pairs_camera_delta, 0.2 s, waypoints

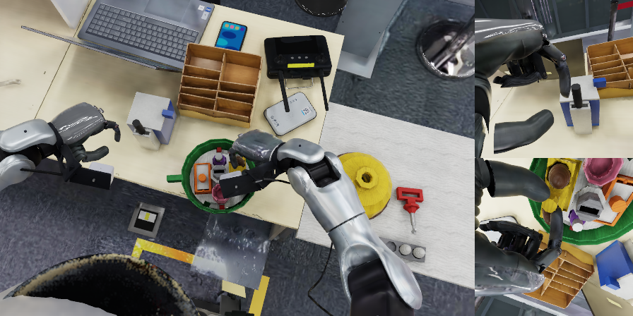R 6 27 888, -24 52 82, -74 -64 19, 14, tips 63 132 73, 21 148 111, 8 114 53, -11 115 52, -33 111 53. L -279 -31 837, 35 30 89, -73 68 6, 24, tips 45 -113 92, 15 -138 114, -6 -101 57, -21 -103 55, -45 -99 55. Camera 1002, 0 -29 -96

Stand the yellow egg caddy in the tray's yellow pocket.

R: position x=-5 y=+3 z=+21 rotation rx=+0.2 ry=+0.0 rz=-0.1 grip=-14 thumb thumb_x=+0 thumb_y=+0 thumb_z=+0 | L: position x=+0 y=+0 z=+0 grip=+3 thumb thumb_x=+0 thumb_y=+0 thumb_z=+0 index index_x=+0 index_y=+0 index_z=+0
